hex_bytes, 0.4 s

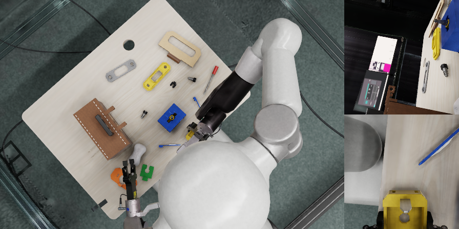R 98 1405 4, -18 97 -19, -75 0 66, 54. L -169 1314 -110, -11 -1 99, 24 97 3, 60. Camera 1421, 0 100 6, 100 0 0

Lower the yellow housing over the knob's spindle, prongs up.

8B385F5A3807801801D188008008008008008001E6
